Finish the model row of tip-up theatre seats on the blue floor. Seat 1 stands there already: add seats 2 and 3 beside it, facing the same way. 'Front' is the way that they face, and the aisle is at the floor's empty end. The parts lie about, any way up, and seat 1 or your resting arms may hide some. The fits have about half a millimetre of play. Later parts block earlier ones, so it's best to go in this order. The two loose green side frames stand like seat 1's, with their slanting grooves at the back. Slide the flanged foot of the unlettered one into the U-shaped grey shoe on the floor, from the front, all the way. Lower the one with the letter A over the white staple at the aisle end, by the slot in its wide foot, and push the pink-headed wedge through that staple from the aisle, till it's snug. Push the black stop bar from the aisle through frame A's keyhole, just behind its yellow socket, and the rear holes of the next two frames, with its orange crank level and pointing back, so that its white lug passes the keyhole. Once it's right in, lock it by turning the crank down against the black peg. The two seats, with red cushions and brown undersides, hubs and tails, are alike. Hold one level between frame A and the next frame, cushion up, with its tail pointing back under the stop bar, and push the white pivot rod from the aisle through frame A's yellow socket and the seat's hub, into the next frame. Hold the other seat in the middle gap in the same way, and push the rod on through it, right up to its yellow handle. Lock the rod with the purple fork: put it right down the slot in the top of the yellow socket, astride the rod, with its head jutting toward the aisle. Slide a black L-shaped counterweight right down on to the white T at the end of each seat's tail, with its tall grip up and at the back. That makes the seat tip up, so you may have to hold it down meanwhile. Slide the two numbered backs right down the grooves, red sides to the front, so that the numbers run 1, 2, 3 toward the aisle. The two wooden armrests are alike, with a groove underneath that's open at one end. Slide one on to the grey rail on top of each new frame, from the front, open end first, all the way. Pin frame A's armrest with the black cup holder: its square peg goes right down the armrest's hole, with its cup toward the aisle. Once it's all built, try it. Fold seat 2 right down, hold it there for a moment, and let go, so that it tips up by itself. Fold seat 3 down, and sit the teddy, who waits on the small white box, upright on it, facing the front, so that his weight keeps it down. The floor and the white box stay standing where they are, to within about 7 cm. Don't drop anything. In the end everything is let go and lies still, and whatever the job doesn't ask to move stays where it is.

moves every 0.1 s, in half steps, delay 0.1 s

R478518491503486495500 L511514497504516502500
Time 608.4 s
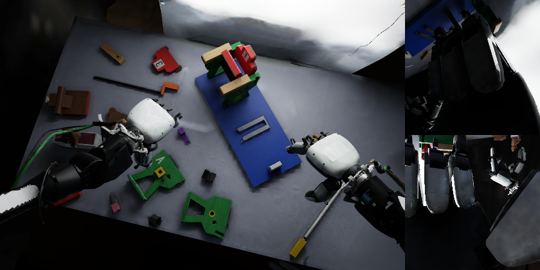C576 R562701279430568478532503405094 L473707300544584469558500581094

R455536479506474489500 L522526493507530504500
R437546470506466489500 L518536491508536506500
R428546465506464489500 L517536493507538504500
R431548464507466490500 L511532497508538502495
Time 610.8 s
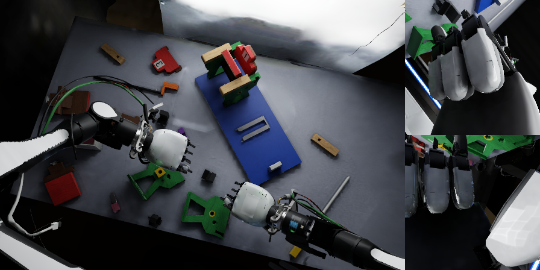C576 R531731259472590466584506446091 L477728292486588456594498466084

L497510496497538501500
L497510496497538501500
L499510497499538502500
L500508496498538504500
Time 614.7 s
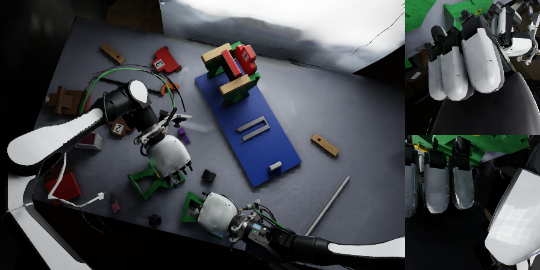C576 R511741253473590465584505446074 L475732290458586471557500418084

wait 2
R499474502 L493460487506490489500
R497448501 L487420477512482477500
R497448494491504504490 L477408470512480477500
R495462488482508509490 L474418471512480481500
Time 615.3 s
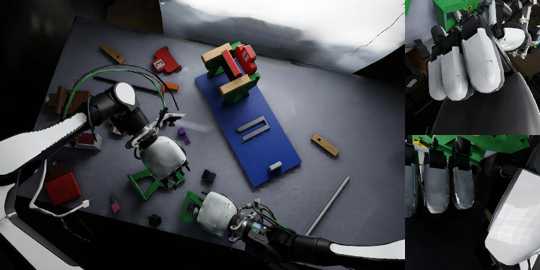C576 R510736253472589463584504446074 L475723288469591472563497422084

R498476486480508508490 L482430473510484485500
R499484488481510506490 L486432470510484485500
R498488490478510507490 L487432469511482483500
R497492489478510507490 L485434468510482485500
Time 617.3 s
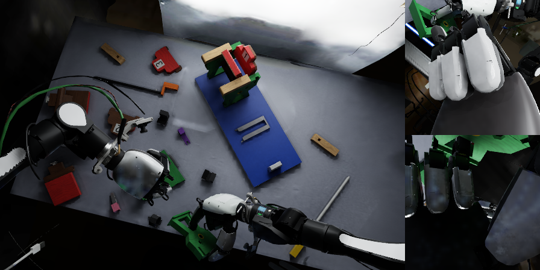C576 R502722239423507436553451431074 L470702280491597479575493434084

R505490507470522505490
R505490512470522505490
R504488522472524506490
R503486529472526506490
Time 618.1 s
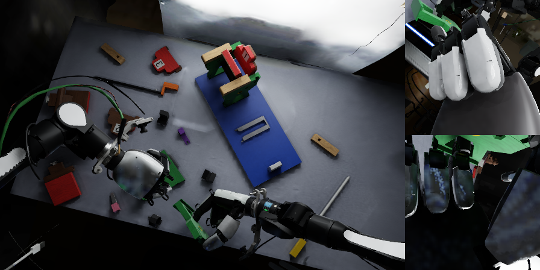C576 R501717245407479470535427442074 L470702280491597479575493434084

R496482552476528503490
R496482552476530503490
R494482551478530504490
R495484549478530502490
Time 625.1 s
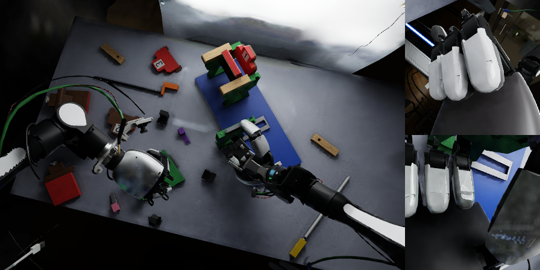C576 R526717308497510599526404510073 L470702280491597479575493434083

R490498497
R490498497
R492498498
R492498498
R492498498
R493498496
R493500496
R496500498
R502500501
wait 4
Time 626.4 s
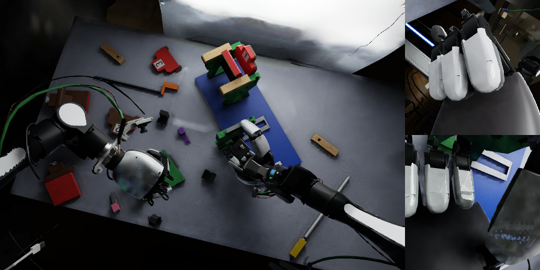C576 R526717308496510599526404510073 L470702280491597479575493434083

R495500497
R488500494
R484500492
R491500495
R500500500
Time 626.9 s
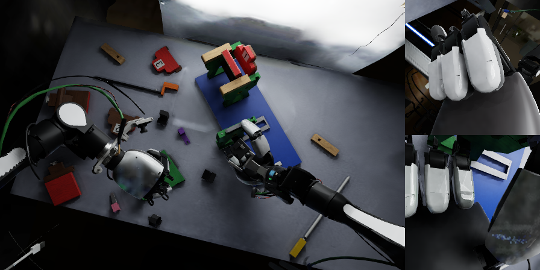C576 R526717308498509600526404510073 L470702280491597479575493434083

R504500502
R505500503
hold
hold
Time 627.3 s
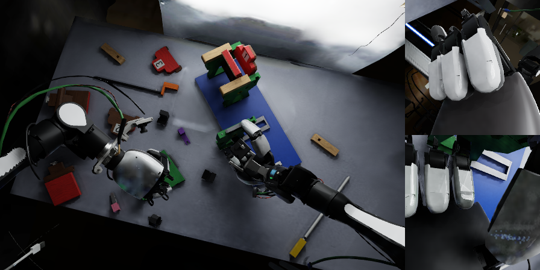C576 R526717308496510599526404510073 L470702280491597479575493434083

hold
hold
R504500502503500499490
R507500504505500496490
R510500503505500496490
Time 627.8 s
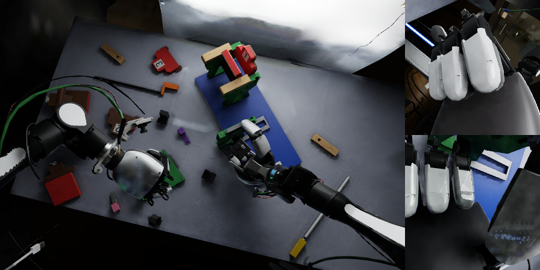C576 R526717308496509600526404510073 L470702280491597479575493434083

R510498503505498496490
R506498501
hold
hold
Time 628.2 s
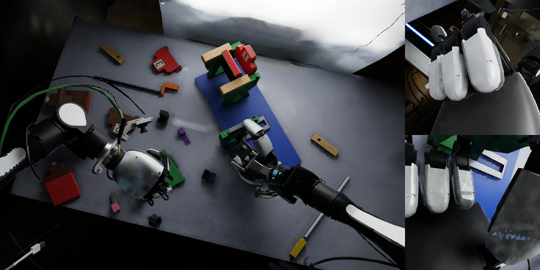C576 R528718309496507600524403508073 L470702280491597479575493434083

hold
R500498500500500500522
R500500500500500500522
R500500500500500500519
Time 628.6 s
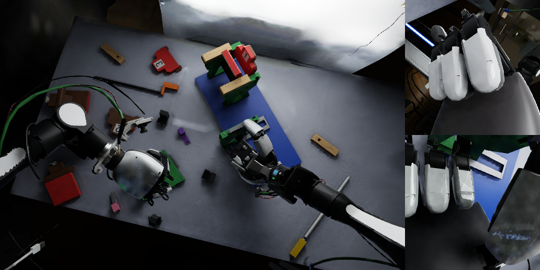C576 R528718309496507600523403508076 L470702280491597479575493434083

R498500499500500500511
R496500498500500500507
R498500499500500500505
hold
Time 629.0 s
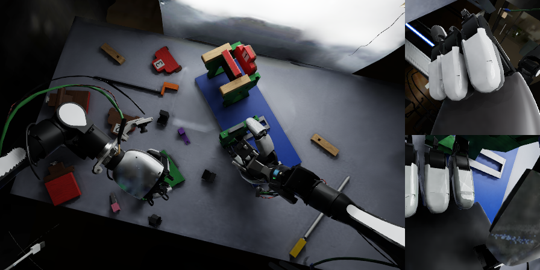C576 R529717309497507600523403507085 L470702280491597479575493434083

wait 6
R497498496 L486494527501494503500
R497496494 L475488552504486505500
R497494492 L469484574509482505500
R498494495 L477490549507488504500
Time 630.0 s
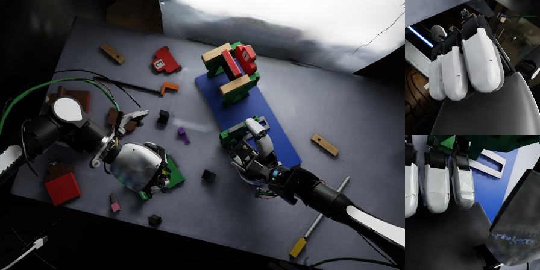C576 R528717308497507600523403507086 L468701285489597479578495438083

R507490483 L482492552505488503500
R511488470 L482494561504486505500
R513486462 L484492579509482505500
R502486465496500507500 L484492579508480506500
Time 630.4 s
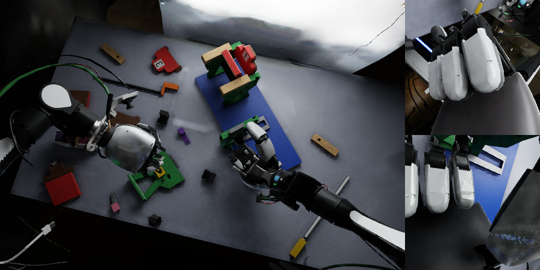C576 R529715305497506600523403507086 L463700296488597481584500445083

R489486469495502513500 L485488580506480505500
R484486474496504516500 L486488579507482504500
R474490480494504520495 L486484579507480504500
R467492490493504523495 L485482578503478506500
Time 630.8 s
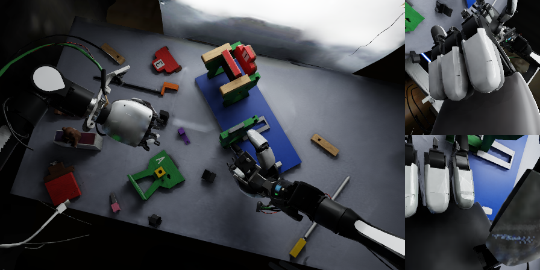C576 R527713299498509600532406509086 L460698310485597483590507457083

R462494496493504526500 L487480577504480505500
R453492503493506530493 L495486549504490500500
R447490506492508537493 L500494518
R449486516494510537489
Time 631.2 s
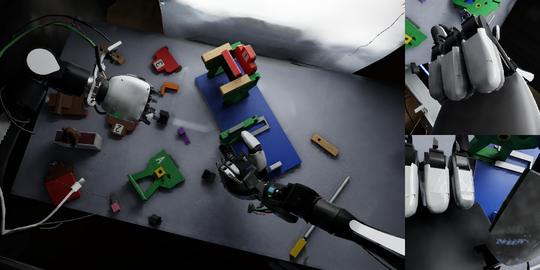C576 R520711299501515599550414512082 L458695322484597484594510468083

R452486523494512537492
R457484527495512536490
R461484527495514536493
R464484526497516537490
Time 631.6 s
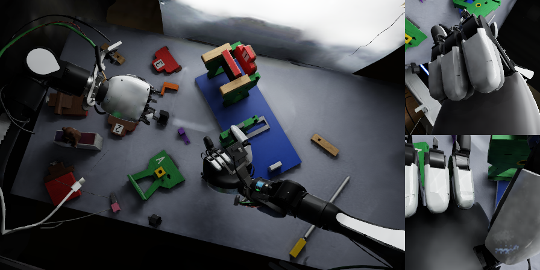C576 R512708303506520598571430510071 L458695322484597484594510468083

R464482526497516537492
R466484523498516535489
R467484521498518535492
R468486519496520534490
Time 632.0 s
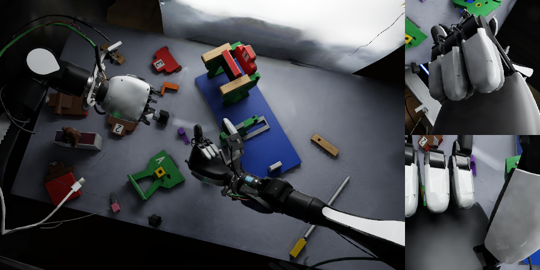C576 R507704309512525596587450502060 L458695322484597484594510468083

R467488517494522533493
R465492516495522531490
R466498514495522531492
R469510511493524530490
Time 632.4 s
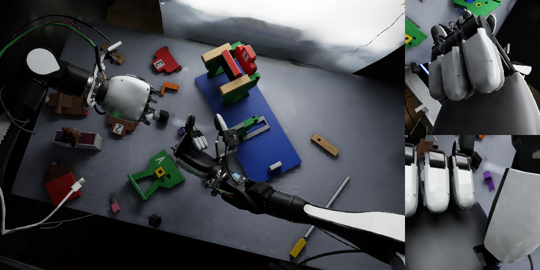C576 R502702313522532592595471488049 L458695322484597484594510468083

R475522509492526528493
R484538505492530525491
R490550502491530522494
R497558496489532521495
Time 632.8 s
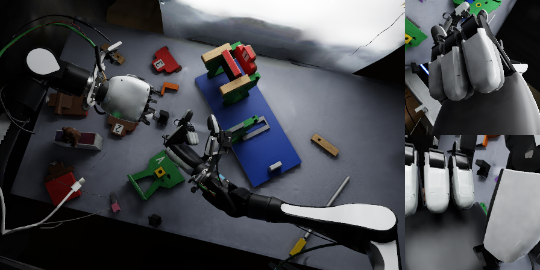C576 R500707315533542585595487470039 L458695322484597484594510468083

R501560494490534520500
R503560486493534517500
R503560481493534514500
R503554477490534515500
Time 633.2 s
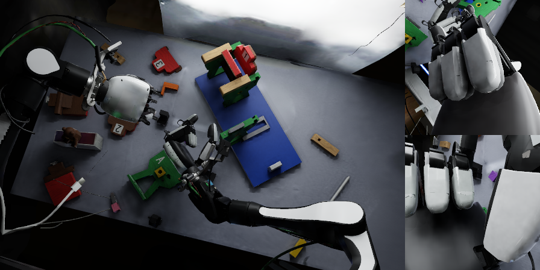C576 R502718314545552572586496449036 L458695322484597484594510468083

R502546474493536514500
R504536471495536513500
R505532469494536512500
R500518478495522509500
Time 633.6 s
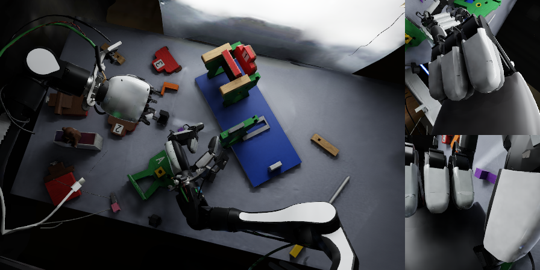C576 R505727309556561556570500429036 L458695322484597484594510468083

R506508485496520507500
R515506485495524509500
R515506488496522507500
R511498492499516506500
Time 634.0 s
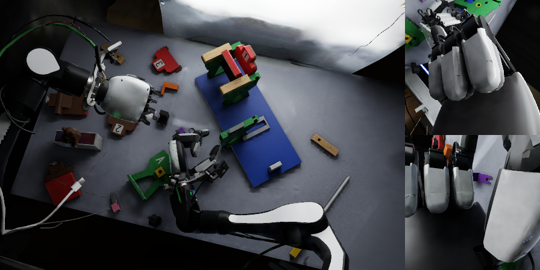C576 R508730305561567543558500418036 L458695322484597484594510468083

R510498494497514505500
R512496495498512504500
R512496495498512504500
R512498495497512505500
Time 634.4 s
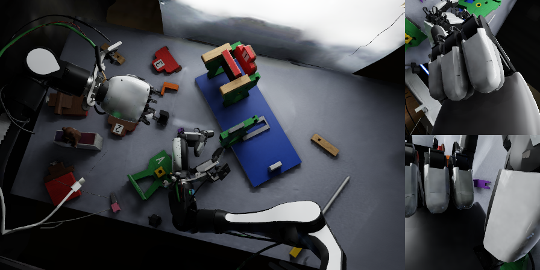C576 R511730304563569536550501413036 L458695322484597484594510468083

R511498497497512505500
R505498498499506502500
hold
hold
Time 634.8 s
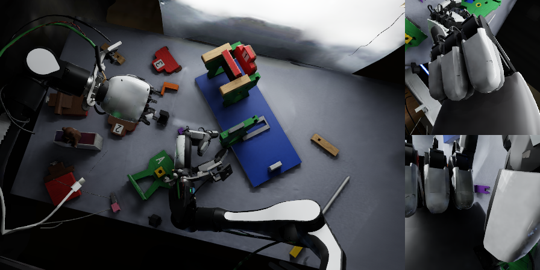C576 R513730304563571531544500410036 L458695322484597484594510468083

hold
R508506502499498502500
R518510505500496500500
R520510506
R523510507
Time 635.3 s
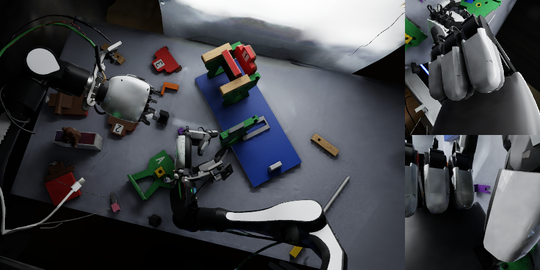C576 R513730304562571533546501411036 L458695322484597484594510468083

R520508508
R519508507
R515506506
R515506506
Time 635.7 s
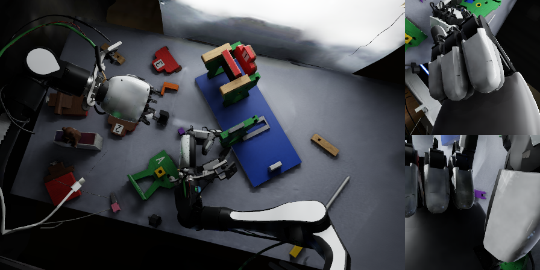C576 R516732305562571533546501411036 L458695322484597484594510468083

R516506508
R517506507
R513504505500500500466
R510502503500500500466
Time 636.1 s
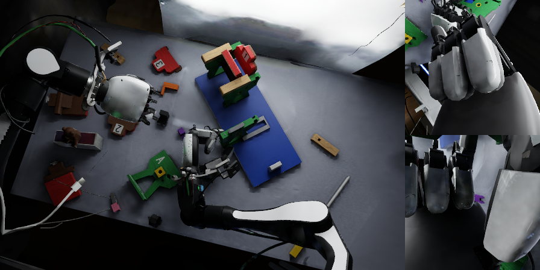C576 R517733306562572533546501411028 L458695322484597484594510468083

R505500503501500498481
R505500503501500498489
R506500501500500500489
R504500502500500500489
R505500503
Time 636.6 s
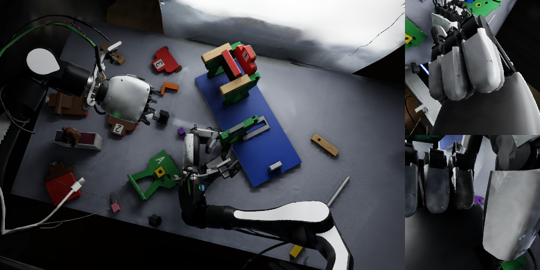C576 R518733306561572533546501411015 L458695322484597484594510468083

R504500502
R504500502
R504500502
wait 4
R509500505
R515500510
R519498512501504498490
R520498513
R510500507
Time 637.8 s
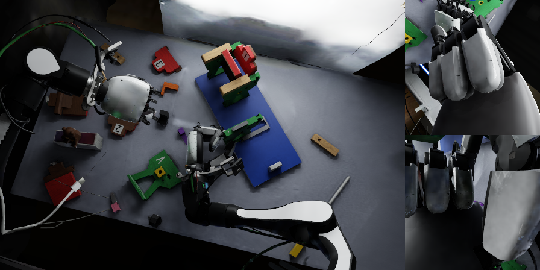C576 R521733308562571533545501411015 L458695322484597484594510468083

R504502505499502502490
R502500501
hold
R495500497
